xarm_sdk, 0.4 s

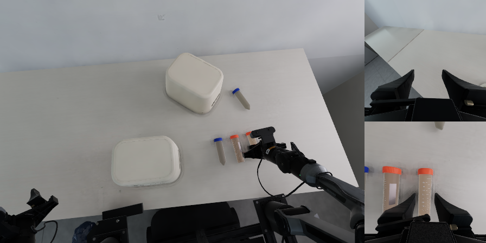R 244 -319 24, 35 -5 -94, 2 -100 6, 46. L 197 436 251, 66 51 -55, 48 -85 -22, 70. Camera 181 9 733, 31 -6 -95, -19 -98 0
right.set_servo_cartesian([244.4, -319.5, 24.0, 176.3, -20.4, 2.7])
right.set_gripper_position(395)
left.set_servo_cartesian([197.3, 435.5, 251.3, -158.4, -54.1, 11.6])
left.set_gripper_position(597)

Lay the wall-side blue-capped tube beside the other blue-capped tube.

right.set_servo_cartesian([285.5, -322.0, 75.4, 176.8, -19.6, 4.6])
right.set_gripper_position(390)
left.set_servo_cartesian([197.3, 435.5, 251.3, -158.5, -54.0, 11.8])
left.set_gripper_position(596)
